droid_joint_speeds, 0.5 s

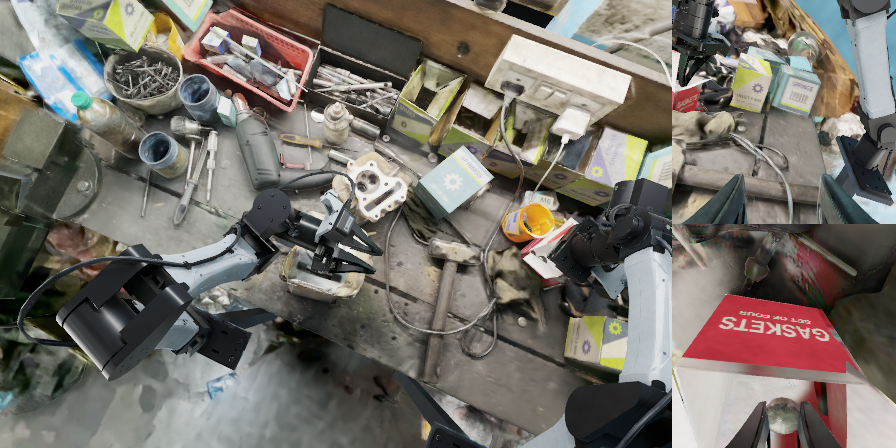R joints 3 129 113 -73 -2 111, 439 -286 77, 1 3 -100, -95 32 0, 16. L joints -20 95 31 64 69 -21, 264 48 190, 2 -100 0, -93 -2 36, 35. Camera 184 74 844, 17 8 -98, 42 -91 0

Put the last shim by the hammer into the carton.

[0.00, 0.01, -0.09, 0.10, 0.00, 0.00, 1.00, 0.00, 0.00, 0.00, 0.00, 0.00, 0.00, 0.64]
